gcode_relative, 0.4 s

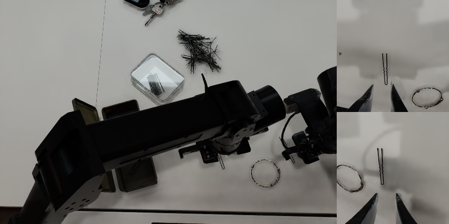R 189 -232 44, -8 17 -98, 38 -91 -19, 23. L 188 -61 45, -2 1 -100, 29 -96 -2, 22. Camera 4 -1 844, 32 6 -95, 3 -100 -5

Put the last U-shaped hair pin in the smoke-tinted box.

T1 G91 G1 X-0.6 Y0.1 Z0.0 A0.0 B0.0 C0.0 S24.1
T2 G91 G1 X0.1 Y0.5 Z-22.9 A-0.1 B-0.2 C-0.1 S23.3
